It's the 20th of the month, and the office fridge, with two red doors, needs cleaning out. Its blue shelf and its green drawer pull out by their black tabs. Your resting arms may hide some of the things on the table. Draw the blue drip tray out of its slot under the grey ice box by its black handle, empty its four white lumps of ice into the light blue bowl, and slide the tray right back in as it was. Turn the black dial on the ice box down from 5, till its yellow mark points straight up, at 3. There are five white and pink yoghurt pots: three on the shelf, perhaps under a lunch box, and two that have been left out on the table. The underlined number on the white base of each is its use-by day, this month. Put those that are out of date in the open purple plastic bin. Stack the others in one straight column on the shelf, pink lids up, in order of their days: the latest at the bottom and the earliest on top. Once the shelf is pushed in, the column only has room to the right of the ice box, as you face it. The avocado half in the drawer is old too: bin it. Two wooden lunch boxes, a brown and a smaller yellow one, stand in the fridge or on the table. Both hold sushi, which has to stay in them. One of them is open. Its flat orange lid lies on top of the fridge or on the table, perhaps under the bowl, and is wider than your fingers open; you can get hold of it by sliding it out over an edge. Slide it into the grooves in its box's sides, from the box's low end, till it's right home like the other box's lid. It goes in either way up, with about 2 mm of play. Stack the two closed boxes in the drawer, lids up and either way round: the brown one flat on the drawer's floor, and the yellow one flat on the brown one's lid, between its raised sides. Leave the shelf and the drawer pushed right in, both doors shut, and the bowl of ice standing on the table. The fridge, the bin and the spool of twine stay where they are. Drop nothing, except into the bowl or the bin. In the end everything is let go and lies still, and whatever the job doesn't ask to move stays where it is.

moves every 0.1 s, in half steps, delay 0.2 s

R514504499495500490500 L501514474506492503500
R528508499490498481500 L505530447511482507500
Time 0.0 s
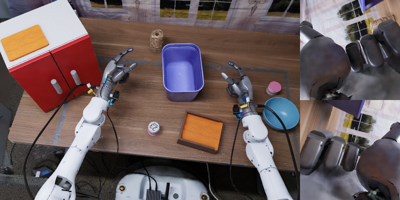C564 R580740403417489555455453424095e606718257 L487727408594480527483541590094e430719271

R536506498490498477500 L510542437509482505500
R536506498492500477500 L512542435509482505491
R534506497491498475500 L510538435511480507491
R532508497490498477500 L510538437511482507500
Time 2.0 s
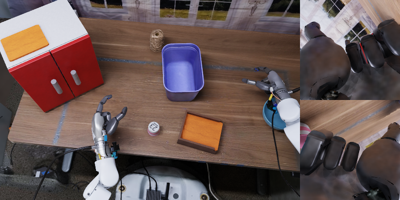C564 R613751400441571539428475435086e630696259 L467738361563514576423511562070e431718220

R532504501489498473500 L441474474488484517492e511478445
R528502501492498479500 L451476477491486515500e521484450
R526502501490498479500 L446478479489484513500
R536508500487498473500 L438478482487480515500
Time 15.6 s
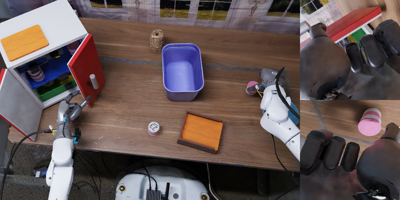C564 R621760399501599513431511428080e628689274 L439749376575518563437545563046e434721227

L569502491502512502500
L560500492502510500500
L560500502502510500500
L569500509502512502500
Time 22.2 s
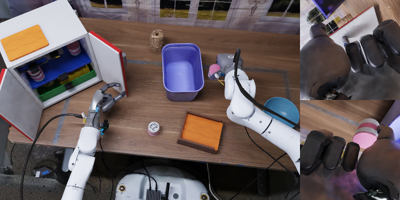C564 R567734399498599512453509412048e620684289 L472750385588518545452539579046e436724239

R448460503502494500490
R430450505504490500490
R430448507504490500490
R432450505502490500490
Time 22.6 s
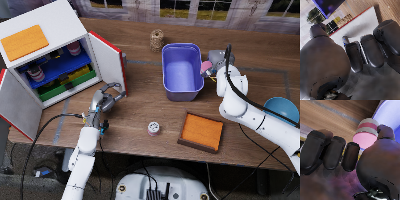C564 R557728399498599512457510410048e616682294 L472750385588518545452539579046e436724239

R432450507502490500490e469492527
R434450506504490500490e467494527
R434452504502492502490
R440454504502492502490
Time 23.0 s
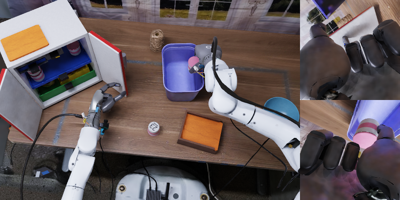C564 R543720399497599512464510407048e610679299 L472750385588518545452539579046e436724239

R461464508504494500490
R471470507
R470474505502496500490
R468472505e483496510
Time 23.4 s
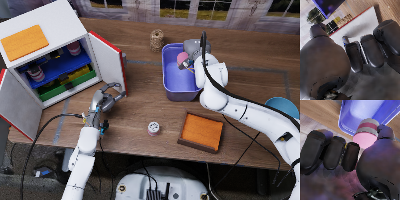C564 R534715399496599512467510406048e606677303 L472750385588518545452539579046e436724239

R476476504502496500490
R478478504
R484482504
R486480503502498500490
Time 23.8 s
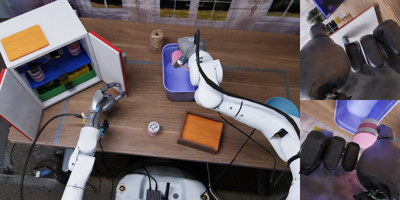C564 R529712399496599512470510405048e603676305 L472750385588518545452539579046e436724239

R488484503
R486484505
R484484504502498500490
R492486505
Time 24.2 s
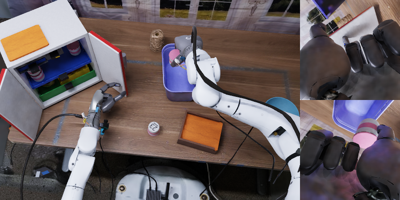C564 R526710399496599512471510405048e601675306 L472750385588518545452539579046e436724239

R498488504
R500490504
R498490504
R498492504
R498492502
R500494502
R500494502
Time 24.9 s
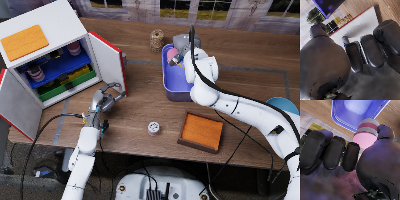C564 R526709399496599512471511405048e600675307 L472750385588518545452539579046e436724239

R500496502
hold
hold
hold
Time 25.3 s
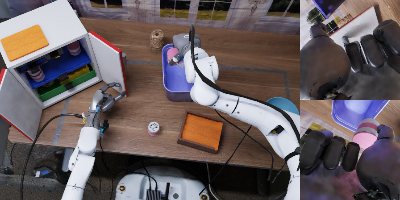C564 R526709399496599513471511405048e601675306 L472750385588518545452539579046e435724238

R512526501 L494498484500500504500
R524554504 L489498469501502508500
R530572499 L484502463501504508500
R530576497 L482500480504506516500
R532576501 L480498496506508523500
R532572501 L480496502508508521500
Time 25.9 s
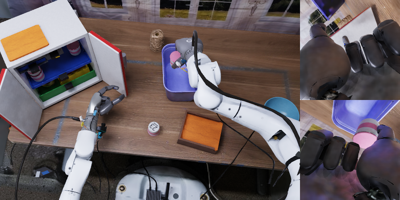C564 R530718400496599514472512405048e603680303 L470750380587524543451534580046e432722236

R524576498 L480498502508510523500
R516580498 L476500502507512527500
R512568495 L478496504506508522500
R507540493496500500532 L478496504508508523500
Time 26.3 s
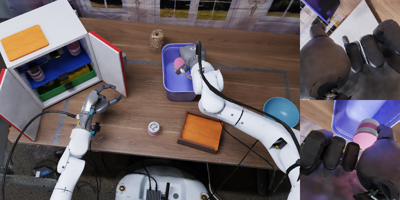C564 R534731401496599514472513405048e605686299 L466748380585536538453520586046e426720237

R504512496498500500532 L476498502509512531500
R504504500500500500526 L468496505509514535500
R504506498 L469494507511514535500
R502506498 L468494505511514535500
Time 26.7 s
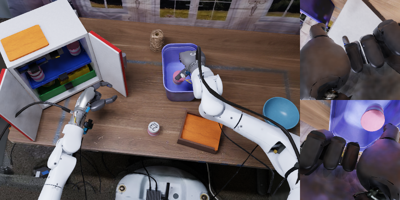C564 R535735401496599513472511405074e605689297 L461747381579551534457505590046e419716240

R502506496 L470496505509512533500
R502506498 L470496505509512533500
R500504498 L470494505511514535500
L469492507511514535500
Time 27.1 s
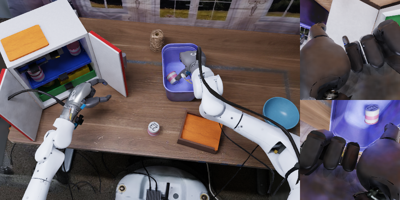C564 R535735401496599513472511405075e605689297 L456746382568567532468488594046e412710244

L469492507511512533500
L469494507511512533500
L470494505509514535500
L469492507509514535500
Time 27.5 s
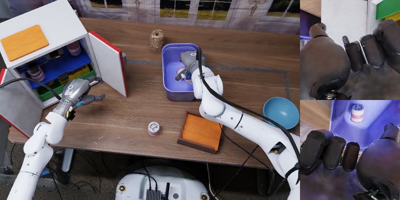C564 R535735401496599513472511405075e605689297 L450745383552579532482474595046e406704248

L471492507511514533500
L470494505511512533500
L470494505511512533500
L470492505511514533500
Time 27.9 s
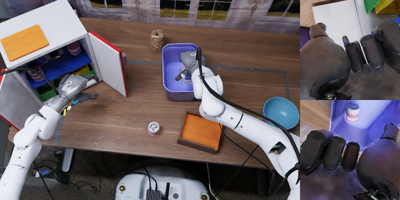C564 R535735401496599513472511405075e605689297 L444744384534588534500464593046e402698251

L470494505509514535500
L471492507511512535500
L472490505511514533500
L476492502511514533500
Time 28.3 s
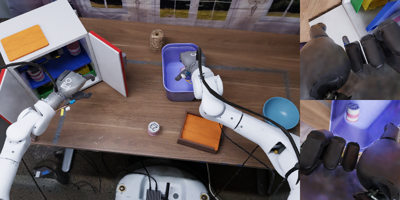C564 R535735401496599513472511405075e605689297 L438742386515591539518459589046e398691254

L472494505511514533500
L474494503509514533500
L472494503509514533500
L474494503511514533500
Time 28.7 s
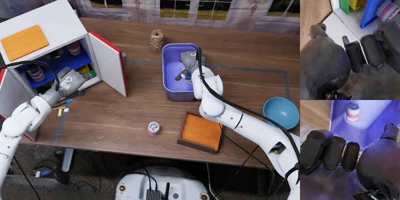C564 R535735401496599513472511405075e605689297 L433741386497589545538459583046e395685256

L474494503511514533500
L474494503511512533500
L474492505511512535500e498494498
L476494502509514533500e500502498
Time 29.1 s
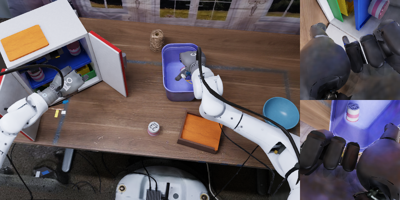C564 R535735401496599513472511405075e605689297 L427739387481582554555464575046e393679256

L478490504511514531500
L477486508513514533500
L476492504511514533500
L488498501506508520500e502510496
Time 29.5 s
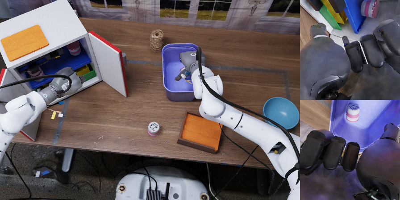C564 R535735401496599513472511405075e605689297 L422738388467571563570474566046e393678256

L490498501504508516500e504518496
L488494503506508520500
L486488505508508519500
L494496501505506512500
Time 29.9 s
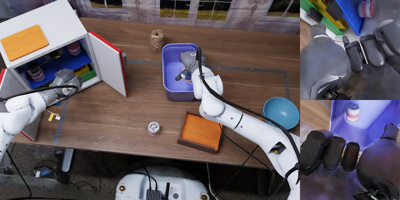C564 R535735401496599513472511405075e605689297 L418737389461562568578483561046e393678256

L492498501503504510500
L490496501506506516500e504514496
L488496501506508518500e503516494
L492496501505508514500
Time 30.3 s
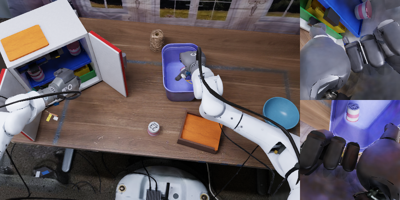C564 R535735401496599513472511405075e605689297 L416737389457555572582490557046e393677255

L494492505505504508500
hold
hold
hold
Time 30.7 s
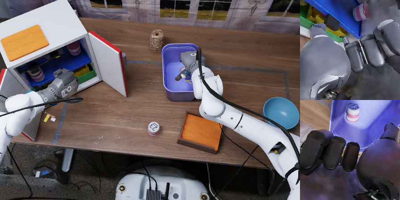C564 R535735401496599513472511405075e606689297 L415736389456551574584494554046e393679255

R506492495502500504500 L490520519
R509482489507500505500 L478538540
R509482491507500505500 L475536535
R506496477515502513500 L484522522
R506510463522502520500 L492512517e512524515
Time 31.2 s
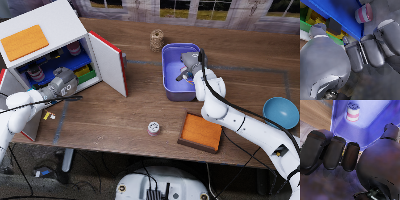C564 R536734399493599516472513405075e609691293 L412741395456551574584494554046e394680259

R508524443520502522500 L495506509500500500460e509524507
R506522441520504524500 L498502502500500498460
R504514443522504524500 L505496489500500500472
R504516441522504524500 L514496477500498500472
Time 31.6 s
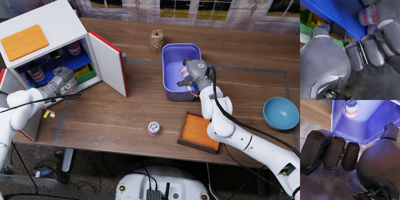C564 R537734392479592533467525409075e614700279 L411743396457551574584494553031e395683260

R504520439522504524500 L524496461500498500472
R502524438520504524500 L529496451
R498532436520506522500 L535496442
R496534436520506520500 L538496438
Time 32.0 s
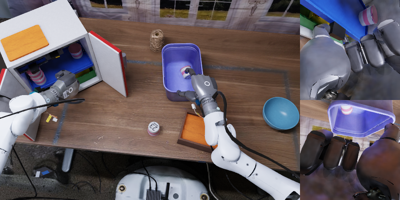C564 R537735381465579550459535416075e616709261 L415743389456551574584494554031e394683255

R496530456509504511500 L524496461
R492540459507504509500 L521496466
R486534455515506513500 L528496455
R485546453509506511500 L524496459
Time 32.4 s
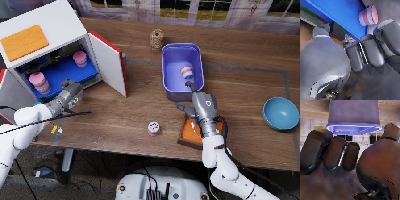C564 R536739372460568561452541422075e614715247 L421743380456551574584494554031e394683245

R483552451507506507500 L523496464
R479546454509506509500 L525496463
R477550452507504509500 L523496464
R485538465505504506500 L516496474
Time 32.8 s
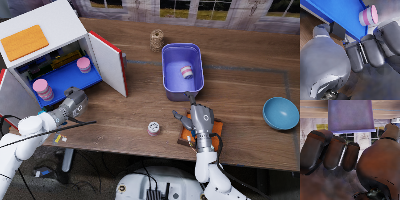C564 R533747363458560568445543428075e609719239 L426743371456551574584494554031e395684238

R492520485 L516496476
R496506496 L516496476
L516496476
L512496481
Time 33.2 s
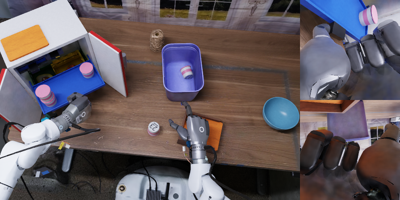C564 R531752359458558570443543430075e605721235 L429743366456551574584494554031e395685233

L511496485
L509496489
L509496489
L509496489
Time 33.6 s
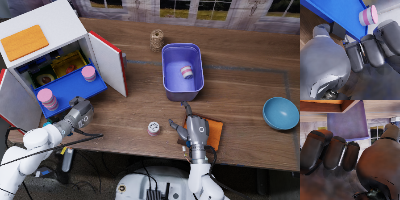C564 R531752359458558570443543430075e605721235 L431743362456551574584494554031e396685230

L509496489
L505496493
L504496498502502500522
L502496500502502500522
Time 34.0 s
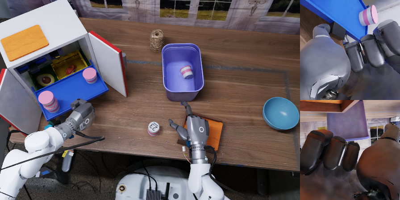C564 R531752359458557570443543430075e605721235 L432743360456551574584494554031e396685228

Re495502490 L500496502500500500517
Re495502490
R502504500
hold
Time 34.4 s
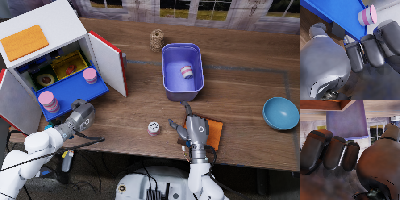C564 R531751359458557570443544430075e604722235 L432743360456551574584494554047e396685228

hold
hold
hold
hold
hold
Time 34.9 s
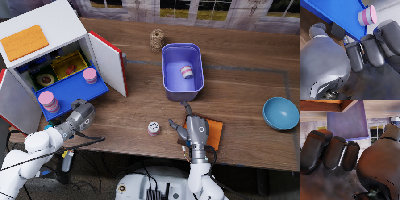C564 R531752359458557570443543430075e604722234 L433743360456551574584494554047e396685227

L514484481
L526470461
L537458472498490496506
L542452494497480494506
L543450530500482496508
L539462550500486496506
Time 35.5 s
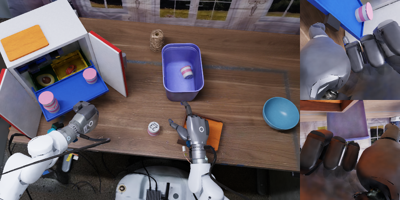C564 R531752359458557570443543430075e604722234 L438735356451553569579494561052e397685227

L522478538500494500500
L512492545502498500506
L510500561500500500506
L508498560
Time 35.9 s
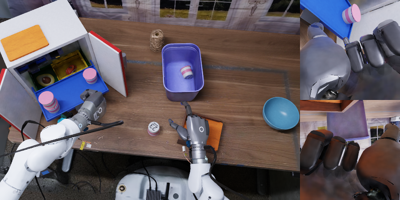C564 R531752359458557570443543430075e604722234 L444730364448554566575493565059e396687239

L504496560502498500506
L504498558502498500506
L501498554
L502502538
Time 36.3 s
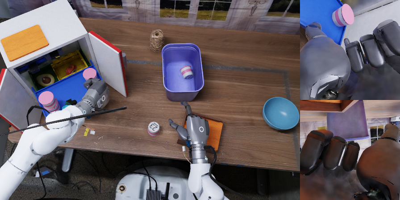C564 R531752359458557570443543430075e604722234 L446729377447553566575492566066e395685250

L499496530502494498508
L498494524502490498508
L498492522502492498500
L500494518502494498500
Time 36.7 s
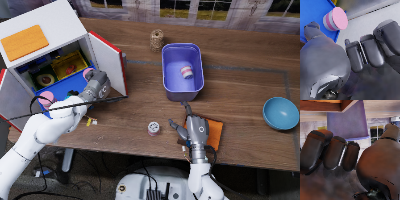C564 R531752359458557570443543430075e604722234 L445728383445553565573491568073e395684257

L500496516502494498500
L499496514500494498500
L499496514
L499496514502494500500
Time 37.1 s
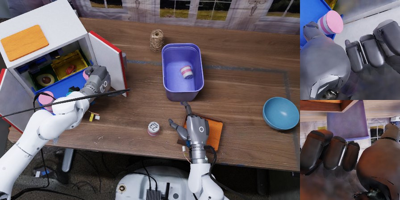C564 R531752359458557570443543430075e604722234 L445726386443553563570490571073e396685260

L499500508
L502502504
hold
hold
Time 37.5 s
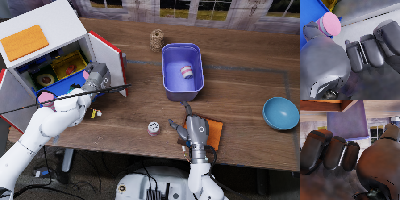C564 R531752359458557570443543430075e604722234 L445726388442552562568490573073e397686262

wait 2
L485524515
L471546529
L470550525
L481534516
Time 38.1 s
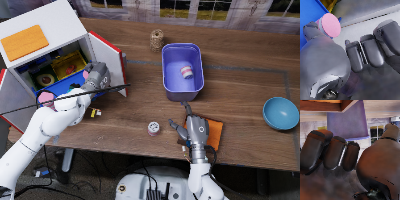C564 R531752359458557570443543430075e604722234 L443730391442552562568489573073e397687263

L491520511
L497510506500500498460
L500504502500500498460
L500500500500500500460
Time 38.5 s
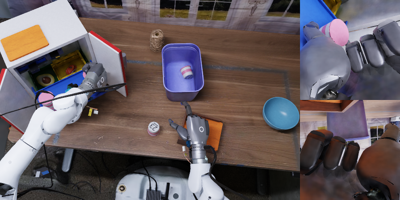C564 R531752359458557570443543430075e604722234 L440735394442553562568489573049e398689264

L500500500500500500460
L500500500500500500460
L502500500500500500460
L504468498
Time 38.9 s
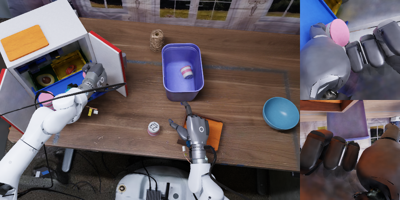C564 R531752359458557570443543430075e604722234 L440735394442553562568489573048e398688264

L504438498
L523420484
L543424464502496502490
L563434446
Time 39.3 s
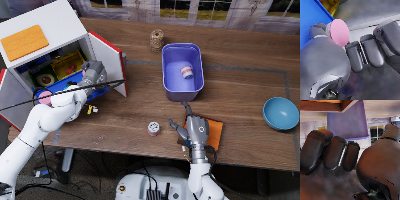C564 R531752359458557570443543430075e604722234 L441726392441553561567490574048e397687264

L571434441502498500490
L572432439502496500490
L574432438502496500490
L547456465
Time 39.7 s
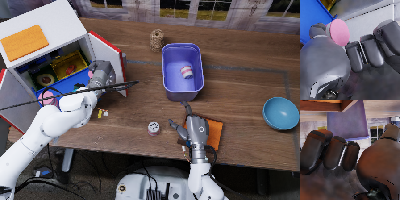C564 R531752359458557570443543430075e604722234 L454714380438554558564491577048e397686265

L519484492
hold
hold
hold
